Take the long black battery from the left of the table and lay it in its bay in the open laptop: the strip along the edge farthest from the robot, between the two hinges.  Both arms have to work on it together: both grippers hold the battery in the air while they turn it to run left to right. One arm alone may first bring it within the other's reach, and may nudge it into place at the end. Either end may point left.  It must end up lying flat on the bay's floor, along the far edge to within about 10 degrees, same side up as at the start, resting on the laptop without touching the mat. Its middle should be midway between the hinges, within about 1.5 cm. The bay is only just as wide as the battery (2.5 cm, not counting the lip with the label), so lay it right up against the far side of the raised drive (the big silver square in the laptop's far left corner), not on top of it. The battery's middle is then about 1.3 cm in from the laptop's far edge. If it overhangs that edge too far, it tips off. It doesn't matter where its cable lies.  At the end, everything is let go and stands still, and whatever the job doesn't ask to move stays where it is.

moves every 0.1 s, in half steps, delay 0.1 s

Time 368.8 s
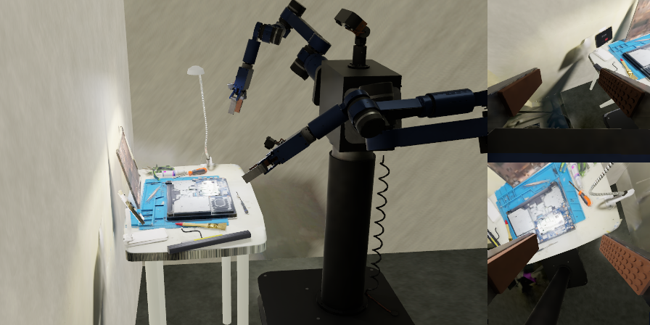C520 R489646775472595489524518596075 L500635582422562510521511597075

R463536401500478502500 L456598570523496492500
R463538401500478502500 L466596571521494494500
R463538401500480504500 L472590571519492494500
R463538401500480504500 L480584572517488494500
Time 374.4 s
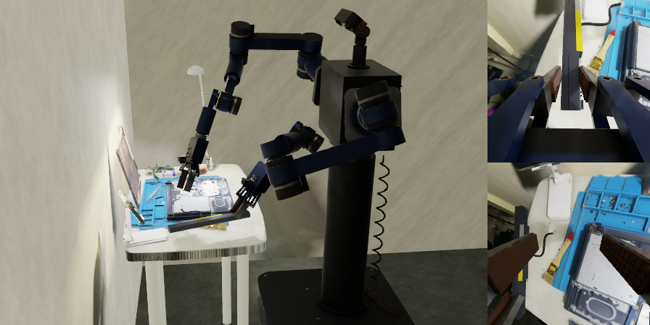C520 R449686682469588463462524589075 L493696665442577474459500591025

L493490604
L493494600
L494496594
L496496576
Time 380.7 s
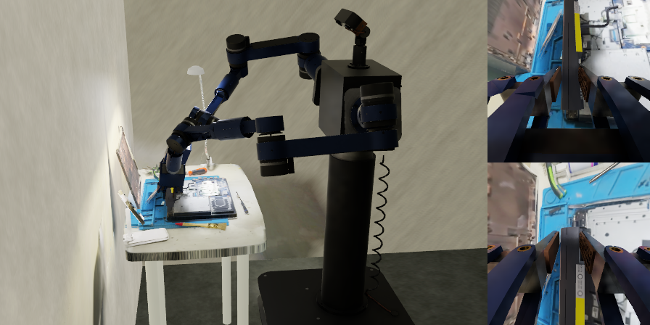C520 R425702754463586536593534515027 L434699703482578560598510517025

hold
R502504502502504500490 L498506502502504500490
R505506507504506500490 L497512506504506500490
R506508505 L501514506
R506510503 L504514504502502500490
R504510502502502500490 L502514502
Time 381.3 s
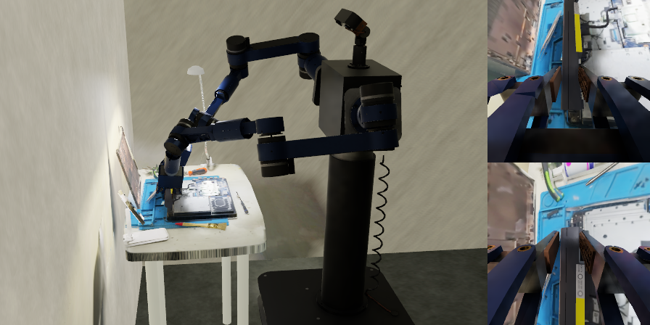C520 R426703755464585539593534513027 L433700704483576562598511514025

R504510502 L504512502
R504510500 L504510502
R502508500 L502508500
R502506500 L502506500
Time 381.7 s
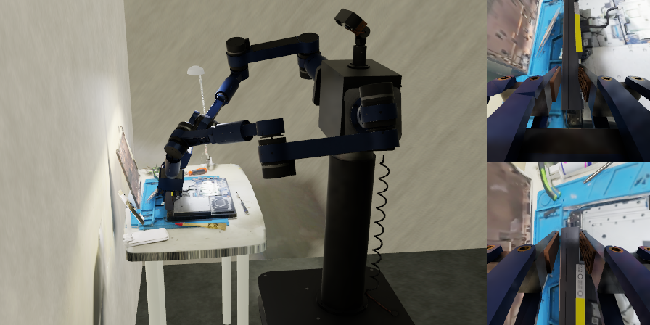C520 R427705755464585539593534512027 L434702704483576563598511513024

L502504500
hold
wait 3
R500500500500500500515 L500502500500500500514
R500502500500500500515 L500502500500500500514
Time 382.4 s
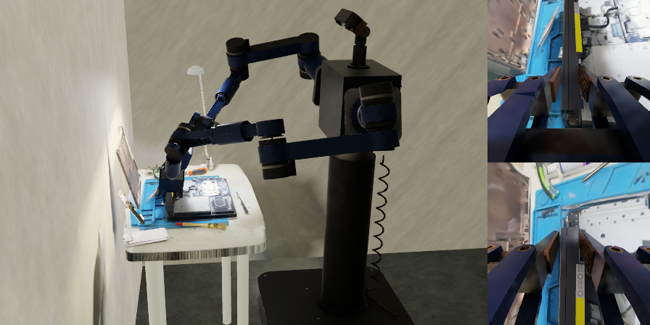C520 R427705756464585540593534512027 L434703704483576563598511513025

R500500500500500500514 L500500500500500500513
hold
hold
hold
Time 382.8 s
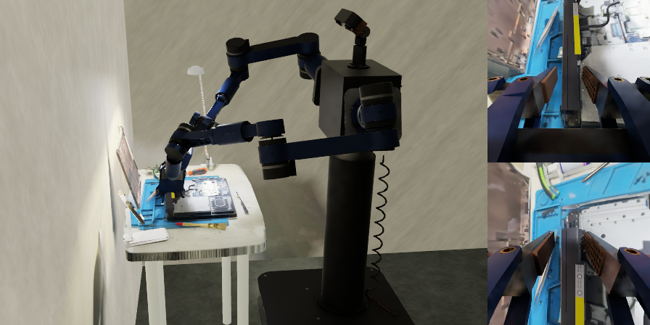C520 R427705756464584540593534512039 L434703705483576563599511513036

hold
R502496500 L500494498
R504492502 L500488498
R508480501500500500517 L501472494500500500520
R514470502500500500517 L503460492500500500520
R530460505500500502521 L512450481500500500523
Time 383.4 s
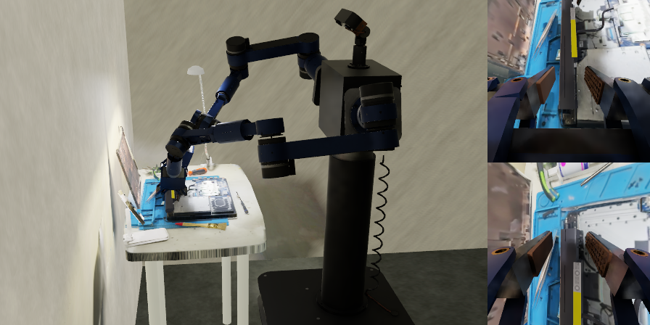C520 R428703755464584540593534513049 L436700705484576563599510513048

R541454509500500502511 L519444472500500500512
R551458510500498500516 L522450464500500502517
R557466510500500500511 L526458461500500502512
R549474509500500500508 L524470466500500500508
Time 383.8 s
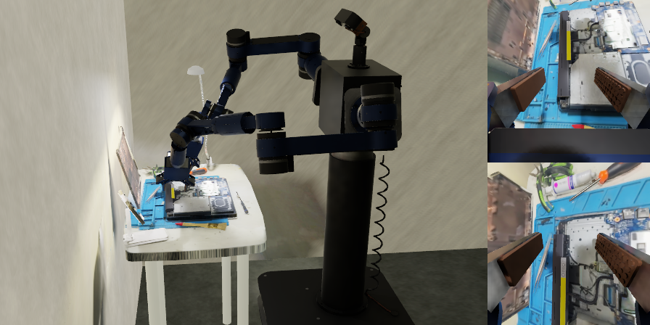C520 R438694757463584540593534513069 L441690699484576563599510513070

R542480507 L519476474
R528488505 L514486483
R518494504 L507492487
R508496501 L503496494
